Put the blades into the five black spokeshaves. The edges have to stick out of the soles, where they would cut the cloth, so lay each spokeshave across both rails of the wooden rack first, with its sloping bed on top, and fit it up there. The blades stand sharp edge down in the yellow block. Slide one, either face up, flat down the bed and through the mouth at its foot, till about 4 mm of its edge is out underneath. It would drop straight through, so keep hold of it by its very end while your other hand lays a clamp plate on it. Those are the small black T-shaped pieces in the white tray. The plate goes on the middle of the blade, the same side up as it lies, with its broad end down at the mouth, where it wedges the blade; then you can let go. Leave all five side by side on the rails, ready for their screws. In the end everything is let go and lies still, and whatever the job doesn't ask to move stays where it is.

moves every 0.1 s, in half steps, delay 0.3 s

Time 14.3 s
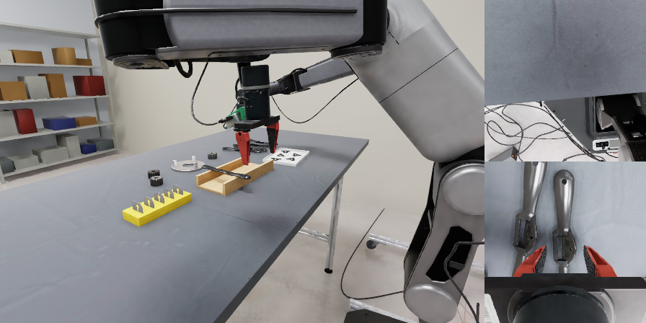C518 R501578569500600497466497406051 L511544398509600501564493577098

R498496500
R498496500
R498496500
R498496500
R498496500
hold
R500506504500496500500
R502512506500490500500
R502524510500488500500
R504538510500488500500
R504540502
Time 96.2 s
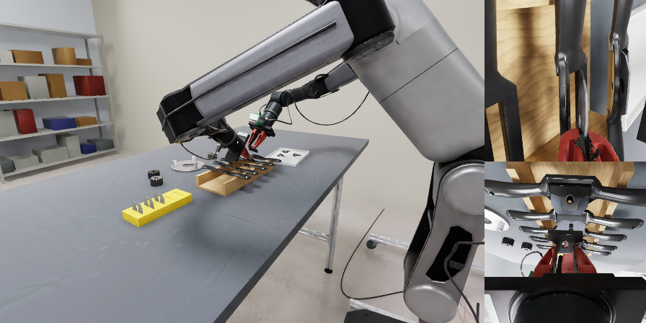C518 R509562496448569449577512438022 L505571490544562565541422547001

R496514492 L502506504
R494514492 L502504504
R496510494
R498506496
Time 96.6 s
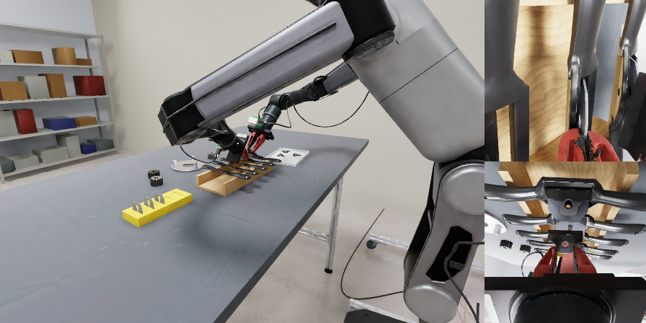C518 R508565495448569450577512438022 L505572490544562565536421550001

hold
hold
hold
hold
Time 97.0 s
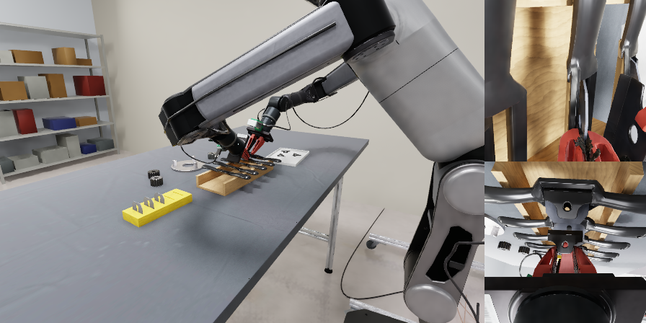C518 R507566494448569450577512438022 L505573490544561565536421550001

R500502500
R500504498
R498508496498502502490
R498512496
R500514496498502502490
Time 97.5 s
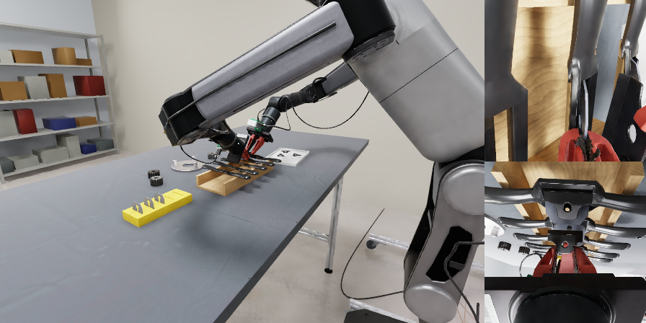C518 R507567494448569450577512438022 L505573490544561565535421550001

R500512494
R502508494496500500490
R502504494
R504506494498496494490
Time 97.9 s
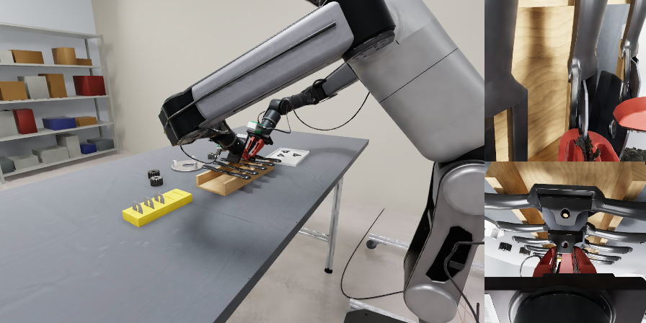C518 R507569493447568450576513436022 L505573490544561565535421550001

R504508494498492490490
R502510494499492484490
R502514496503492480490
R502516498509492480490
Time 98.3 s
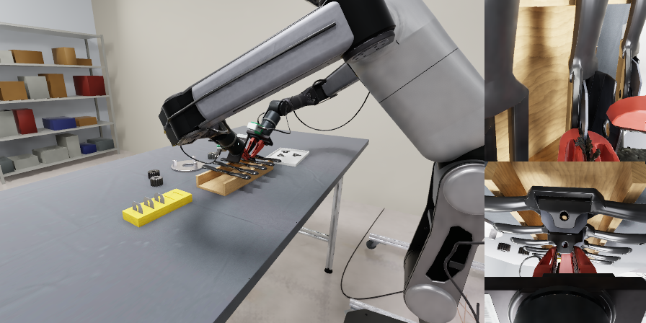C518 R507569493448568448577511437022 L505573490544562565535421550001

R504518500513496481490
R506520500513498485490
R506520498510498490490
R506518498506498494490
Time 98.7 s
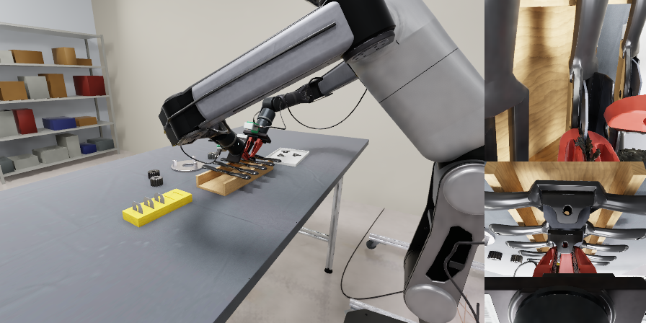C518 R506569493458574448581504441022 L505573490544562565535421550001

R506518498
R506518498
R506518498
R506518498
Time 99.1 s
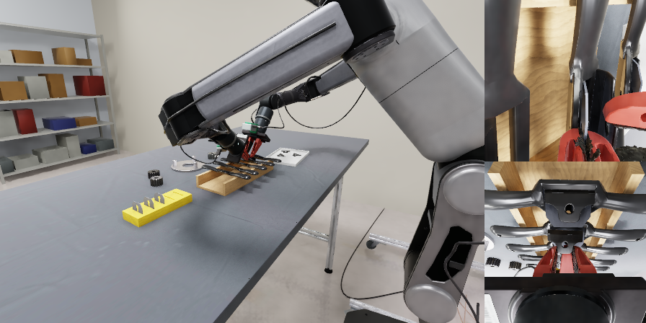C518 R506569493461578451581504442022 L505573490544562565535421550001

R506518498
R506518498
R506518498
R506516498502500500490
R506512498500502502490
R506508498496504510490
R508502498495506516490
R510500498495506514490
R512500498494504510490
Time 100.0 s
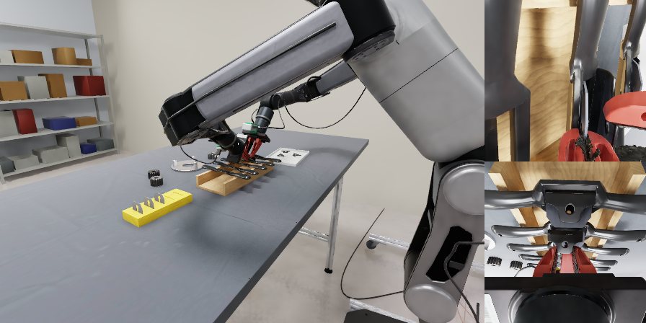C518 R506569493459577451580506441022 L505573490544562565535421550001

R512500494496500506490
R512502492
R510504494496496494490
R508506492494492490490
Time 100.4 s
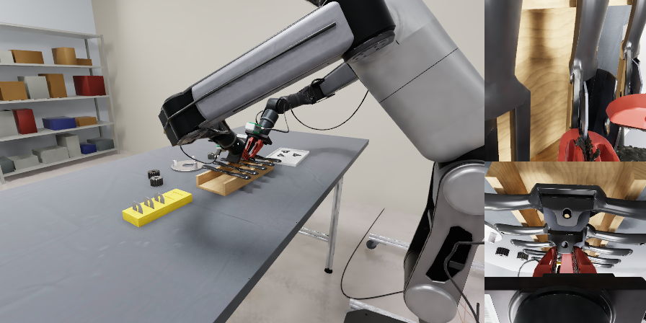C518 R507569493450571451577511438022 L505573490544562565535421550001

R502508498497492486490
R500506496499492482490
R500508496505494484490
R500510498510496488490
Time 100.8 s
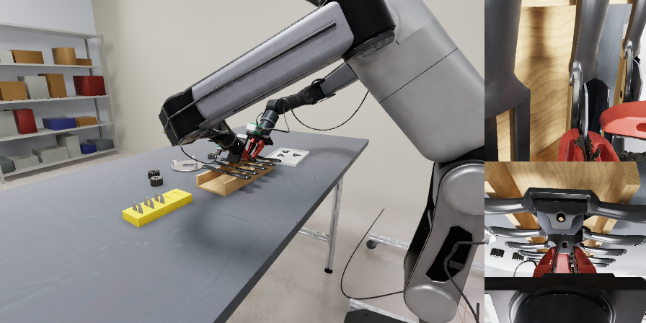C518 R508570492453571448579508439022 L505573490544562565535421551001

R500510498510498490490
R502512500508498492490
R502512500506498496490
R502512500
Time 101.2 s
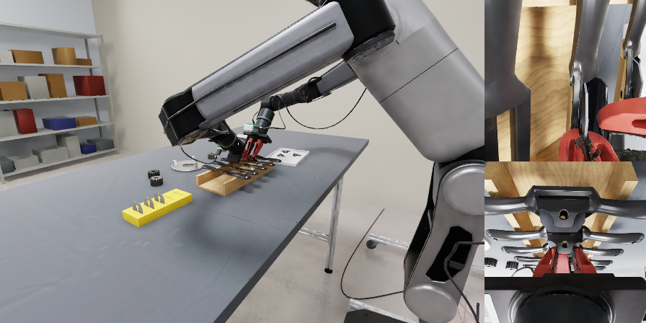C518 R508570493462577449582502443022 L505573490544562565535421551001

R502512500
R502512500
R502512498
R502512500
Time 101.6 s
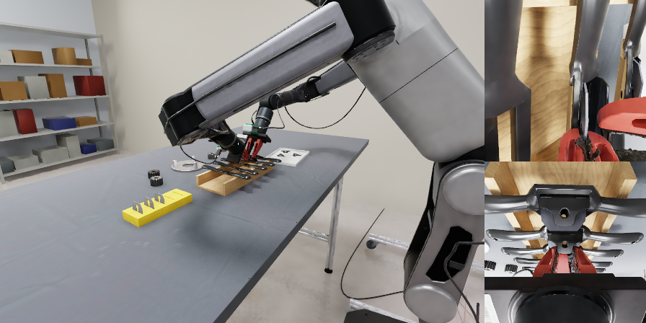C518 R508570493464579450582501443022 L505573490544562565535421551001

R502512500
R502512500
R502510500498500500490
R502510500496500502490
R502508502492500506490
R504506502488500508490
R504504502488502506490
R504504504488502506490
R504506504494500502490
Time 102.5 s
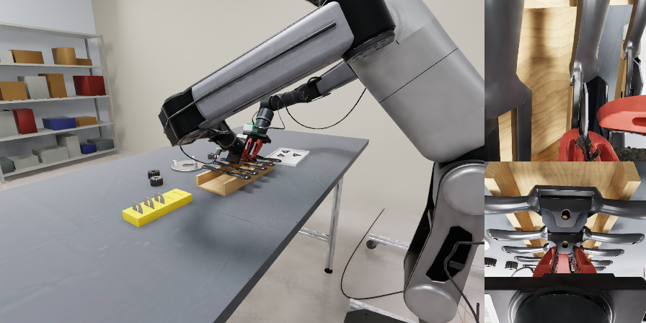C518 R507570493462576447583502444022 L505573490544562565535421551001

R506508504
R504508504504500496490
R504508502508500494490
R504508502512498492490
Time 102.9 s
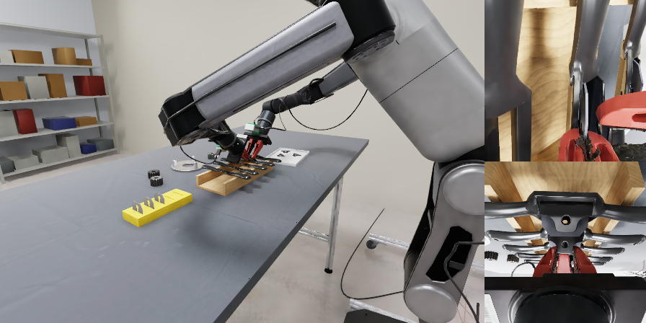C518 R507570493458571443582502443022 L505573490544562565535421551001

R504510500514498491490
R504510500512498492490
R504510500510498494490
R504510500506498496490
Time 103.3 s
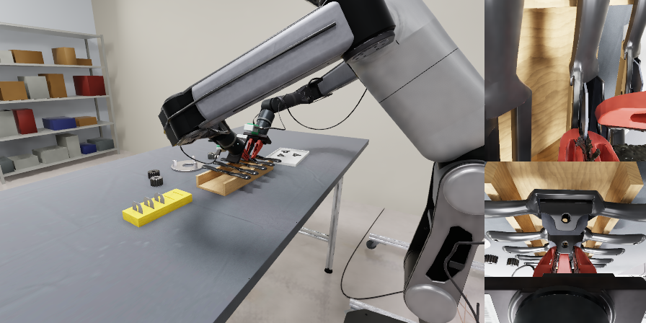C518 R507571493460574446582502443022 L505573490544562565535421551001

R504510500
R504510500
R504510500
R504510500
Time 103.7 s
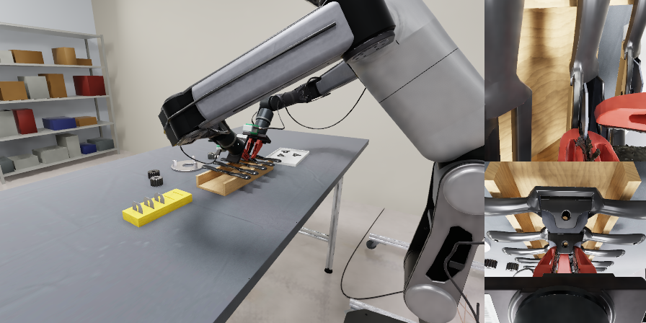C518 R507571493463577449582502443022 L505573490544562565535421551001

R504510502
R504510500
R504510500
R502506500502500498514
R502504500502500498510
R502502498502498500505
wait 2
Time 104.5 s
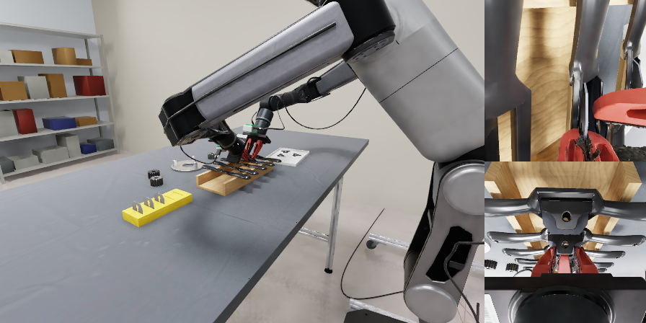C518 R507571493463578449582502443028 L505573490544562565535421551001

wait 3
L498500498
L498500496
L496500496
L494500494
L494500494
L496500496
L498500496
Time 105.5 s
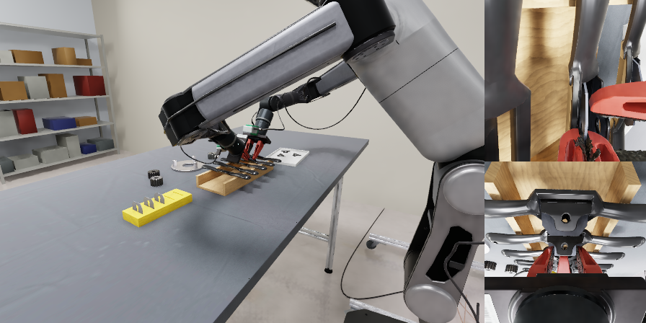C518 R507571493463578449582502443030 L505573490544562565535421550001

L498500496
L498500496
L498500496
hold
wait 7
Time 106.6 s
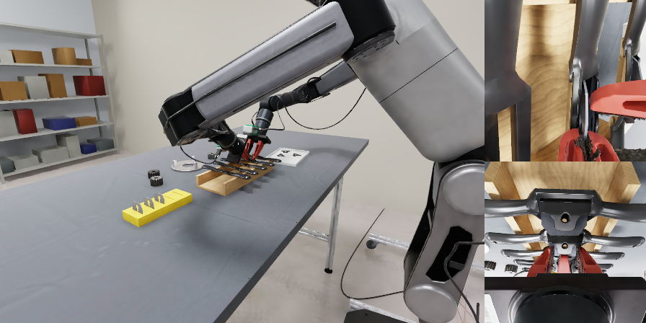C518 R508571493463578449582502443030 L505573490545561565535421550001

hold
R500498502 L500500500500500500514
R502494504 L500500500500500500508
R506488508 L498500498
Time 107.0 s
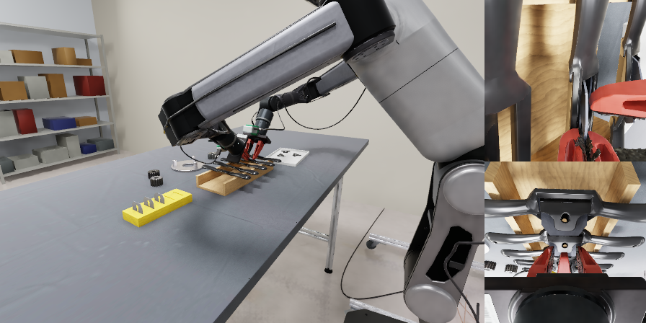C518 R508571493463578449582502443030 L505573490545561565535421550001

R507482514
R513474526 L494492492
R517468531502504498500 L492484488
R524468543506510494500 L475472471496500502500
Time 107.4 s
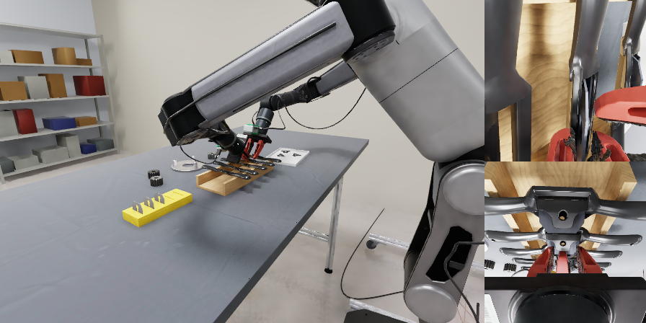C518 R508570493464578449583502444030 L505573490545561565535421550008

R528472553510514490500 L462462459494498504500
R537486567515520483500 L436466436486498513511
R541494575521528479500 L417478415481498517511
R543504582525532475500 L400486404475498521506
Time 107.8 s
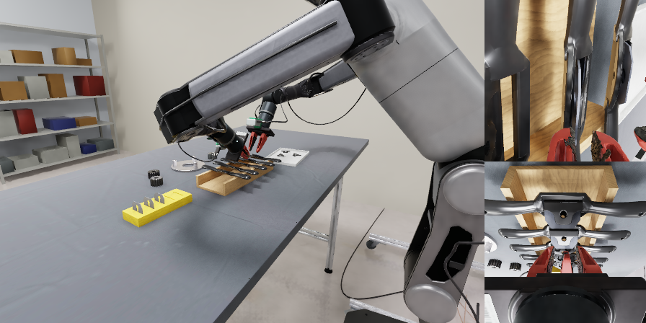C518 R512565499464580452581501441030 L504569486545562564536421550008

R545508584527532473500 L394494396471498523500
R545510584527534471500 L394494396469498523500
R547510582525534469500 L396494396469498523500
R545512584521534467500 L398494396471498523500
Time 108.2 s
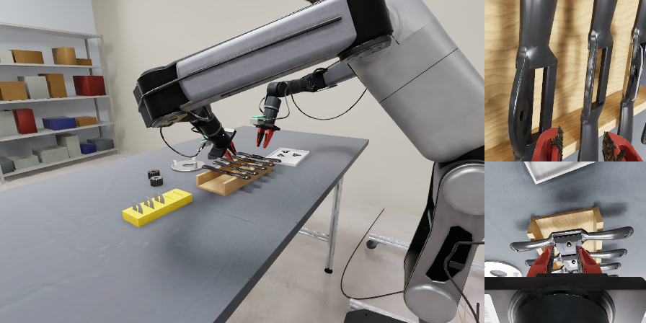C518 R520565511471590469570498428030 L492566472540573555543432560018

R545512586519538465500 L398494396471498523500
R545514580517536465500 L398496396471498523500
R541516575513532466500 L396498396471498525500
R532522559509528474500 L396498396471496525500
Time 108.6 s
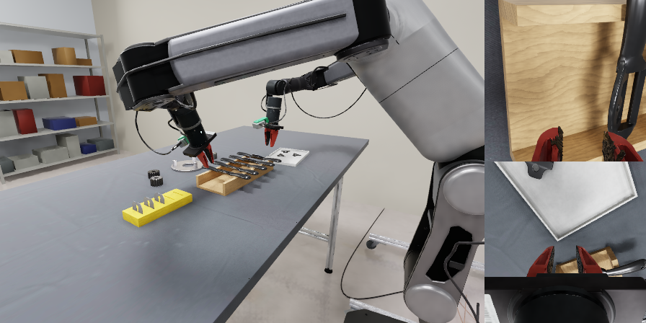C518 R530567528488599492551499414030 L474566451528589537552454572018

R528526545507522480500 L398500396473496523500
R523530525505514486500 L415510415477498519500
R515530513502508492500 L431520433481496517500
R506524506 L463526461488498508500
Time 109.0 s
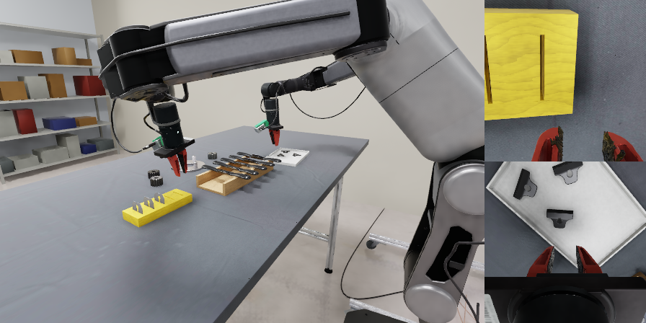C518 R539571544512599503527500404030 L454566427512598514559482579018

R504518504 L485532483
R500512502 L496528492
R500508500 L498518496
R498504500 L498508500
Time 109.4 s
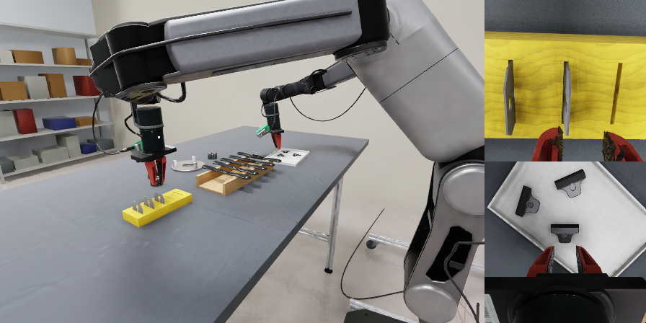C518 R542575547517598504522500403030 L442569416503600504559495580018

L496506500
L496504500
L496504500
L496504500
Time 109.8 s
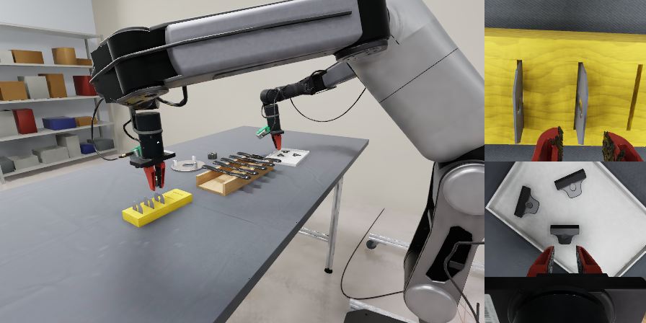C518 R542576547517598504522500403030 L442572415503600503559496581018

L496504502
L496504502
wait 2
R502508500 L500506502
R504514500 L500508502
